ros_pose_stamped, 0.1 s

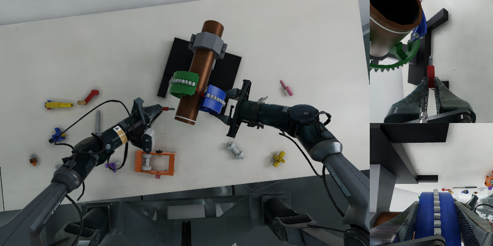R 358 -113 129, 28 76 -58, -94 35 0, 56. L 355 71 108, 49 -68 -55, -62 17 -77, 11. Camera 296 -17 696, 2 1 -100, -5 -100 -1
right_pose: {position: {x: 0.3582, y: -0.1126, z: 0.1287}, orientation: {x: -0.508, y: 0.730, z: 0.263, w: 0.375}}
right_gripper: {position: 0.0559}
left_pose: {position: {x: 0.3547, y: 0.0712, z: 0.1082}, orientation: {x: -0.435, y: 0.764, z: -0.474, w: 0.049}}
left_gripper: {position: 0.0113}

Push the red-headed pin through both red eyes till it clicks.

right_pose: {position: {x: 0.3578, y: -0.1113, z: 0.1337}, orientation: {x: -0.511, y: 0.724, z: 0.262, w: 0.381}}
right_gripper: {position: 0.0144}
left_pose: {position: {x: 0.3547, y: 0.0713, z: 0.1080}, orientation: {x: -0.434, y: 0.765, z: -0.474, w: 0.049}}
left_gripper: {position: 0.0000}
